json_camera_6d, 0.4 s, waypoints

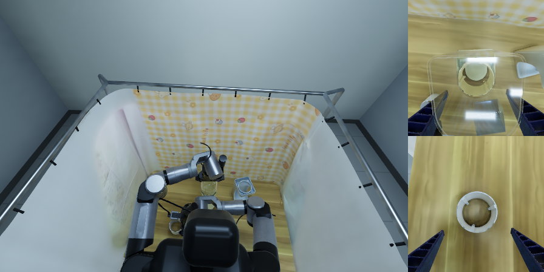R -140 521 1094, -51 55 66, 4 -75 66, 102. L 32 265 1080, -1 44 90, 100 -1 1, 94. Camera 1278, 1 -66 -75
{"right": {"position": [-0.140, 0.521, 1.094], "rotation": [-0.858, -0.363, -0.363, 0.040, -0.752, 0.658], "gripper": 0.102}, "left": {"position": [0.032, 0.265, 1.080], "rotation": [-0.013, -0.896, 0.444, 1.000, -0.007, 0.014], "gripper": 0.094}}

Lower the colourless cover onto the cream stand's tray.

{"right": {"position": [-0.141, 0.521, 1.094], "rotation": [-0.858, -0.365, -0.361, 0.042, -0.752, 0.658], "gripper": 0.103}, "left": {"position": [0.032, 0.273, 1.089], "rotation": [-0.025, -0.893, 0.450, 1.000, -0.016, 0.024], "gripper": 0.075}}
